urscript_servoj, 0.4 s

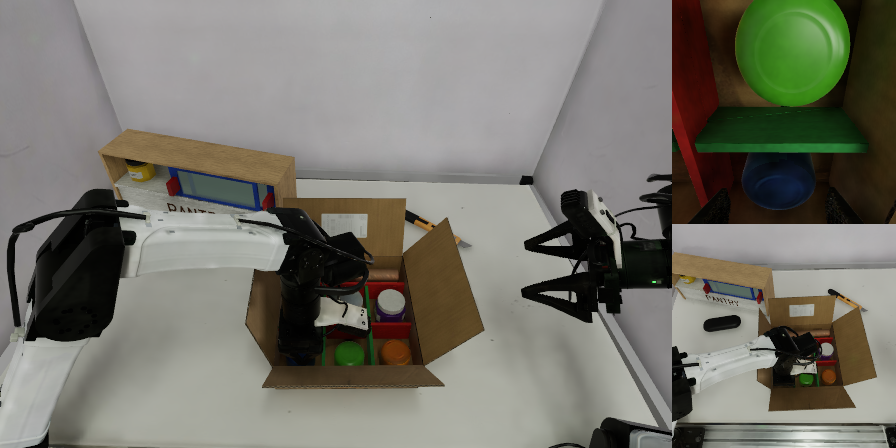R joints -11 56 58 -72 -64 -69, 190 -279 274, 31 85 -42, -94 33 0, 85. L joints -62 125 101 -67 0 26, 198 34 59, -1 1 -100, -100 -4 1, 59. Camera -183 -18 678, 74 0 -67, 2 -100 2
servoj([-0.1859, 0.9772, 1.0041, -1.2564, -1.1108, -1.2003]) # right
rq_move(25) # right
servoj([-1.0743, 2.1734, 1.7610, -1.1708, 0.0079, 0.4600]) # left
rq_move(95) # left

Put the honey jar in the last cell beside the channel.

rq_move(24) # right
servoj([-1.0471, 2.1016, 1.8958, -1.2411, 0.0072, 0.4440]) # left
rq_move(71) # left
